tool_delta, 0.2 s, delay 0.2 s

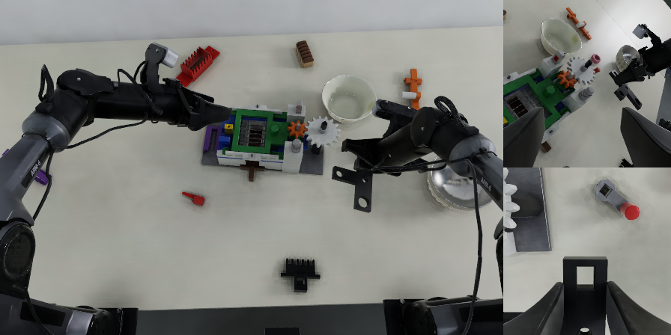R 217 723 316, -22 96 16, 95 25 -18, 32. L -79 578 365, 83 51 22, 51 -53 -68, 60. Camera 830, -2 92 40, 100 2 0

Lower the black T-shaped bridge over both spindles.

R496406421549484556468 L524576479507496573486
